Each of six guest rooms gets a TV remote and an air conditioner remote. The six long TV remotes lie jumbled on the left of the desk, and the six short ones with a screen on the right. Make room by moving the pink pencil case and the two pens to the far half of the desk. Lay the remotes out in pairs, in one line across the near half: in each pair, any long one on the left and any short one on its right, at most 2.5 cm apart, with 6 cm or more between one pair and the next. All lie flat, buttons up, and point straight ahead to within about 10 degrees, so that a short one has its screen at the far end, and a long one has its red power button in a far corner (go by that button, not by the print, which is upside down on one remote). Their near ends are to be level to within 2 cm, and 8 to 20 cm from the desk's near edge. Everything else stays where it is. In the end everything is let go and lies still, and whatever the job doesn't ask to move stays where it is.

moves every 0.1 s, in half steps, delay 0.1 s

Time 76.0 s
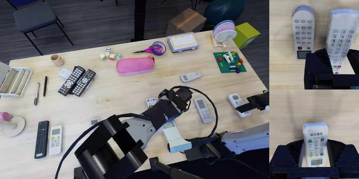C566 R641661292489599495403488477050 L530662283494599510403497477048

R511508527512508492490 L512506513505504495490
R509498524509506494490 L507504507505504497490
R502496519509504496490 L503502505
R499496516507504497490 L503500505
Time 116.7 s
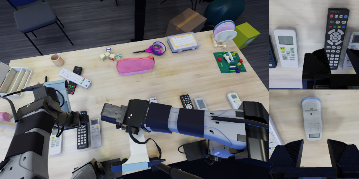C566 R504645276495599514400495497055 L436649275497600503598502519053

R625472556486624507505 L497464556496570507507
R629490546482628507505 L492488570494582511507
R623492539482630509506 L487508577491590515509
R615490537484630511500 L480510588494592517505
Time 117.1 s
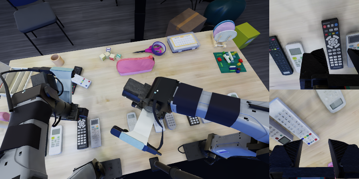C566 R521641289499599513417492556061 L437645284494600503599507484062

R613488535485630511500 L472504598500594520507
R609488534485630511500 L468500608504594523505
R610490532485630511505 L467502612501596525507
R608490532485630511505 L469504614499596524505
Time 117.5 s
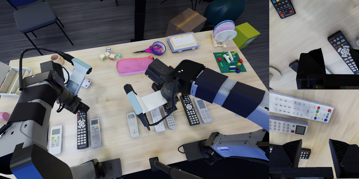C566 R538639301501599510469491595064 L435645298487599507581514443070

R606490531485628511505 L469506614497596526507
R602490531485628511500 L469506612496596528505
R596486531488628510500 L472506611494596529507
R590484539490628510500 L471508613492596531505
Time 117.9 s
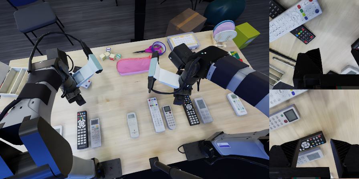C566 R556638310503600505533494594068 L432646313481597512546520414078

R587484544492628509500 L472508609490592531506
R589492544490628508500 L473510603490588531500
R578496536490618508506 L476510587490576529505
R569494532491608506506 L479512575491566525500
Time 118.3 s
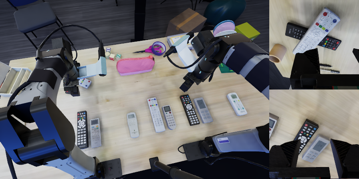C566 R573636321503600502583496556071 L429646326474595518505520402085

R545496519493582507500 L482512558492550519500
R529496510493562507500 L485512546493538515500
R511500496493538507500 L487512532494524511500
R502500492493524507500 L491514525496516507500
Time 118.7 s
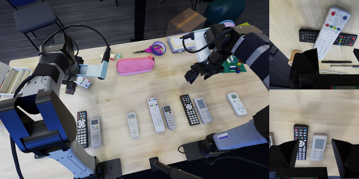C566 R580635325503600500596497526074 L427646332472594521484517403086

R498502489495516505500 L494516517497510505500
R498502489495512505500 L495516515497506504500
R498502491495510505500 L495518515497506504500
R498502491495508505500 L495518515
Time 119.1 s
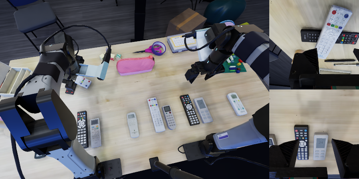C566 R580635325502600499597498523074 L427646332471593521481516403086

R498502491497506505500 L495516513
R497500495 L496508509
L498498508
L499494506
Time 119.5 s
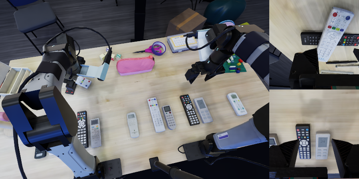C566 R580635324500600498598500520074 L427648334471593520479514403086

L499496504
hold
hold
hold
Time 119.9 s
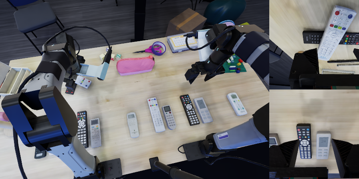C566 R579635324500600498598501520074 L427647334470593521479515403086

L505520497496500499500
L509538496494500499500
L511562494490502498500
L514582491486502497500
L509584485485500495500
L508576481485500495500
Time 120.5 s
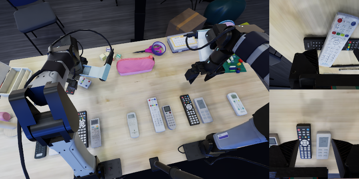C566 R579635324500600498598501520074 L428656336471594518478512403086

L504554482488500498500
L506538483490500498500
L506528483492500498500
L506524481492500498500
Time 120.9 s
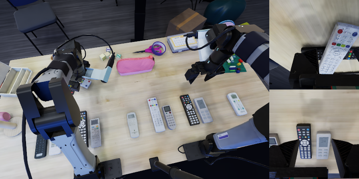C566 R579635324500600498598501520074 L428660336472595516477509403086

L504522480492498498500
L504520480492498498500
L504520480493498496500
L504520480493498496500
L504518480493500496500
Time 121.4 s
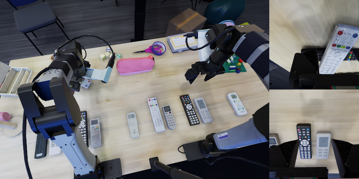C566 R579635324500600498598501520074 L428661336472595515477509403086

L504516482495500497500
L502510488
L501504494
hold
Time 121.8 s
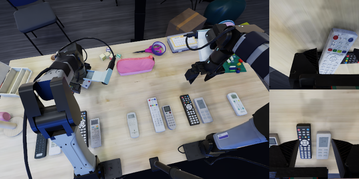C566 R579635324500600498598501520074 L429663334472595513477507403086

hold
L500498500500500500460
L500498502500500500460
L500498502500500500460
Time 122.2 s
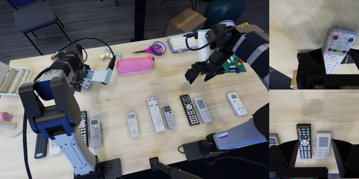C566 R579636324500600498598501520074 L429663334472595513477507403054

L500498502502500500460
L500498502500500500460
L500498502500500500460
L500478502502500500490
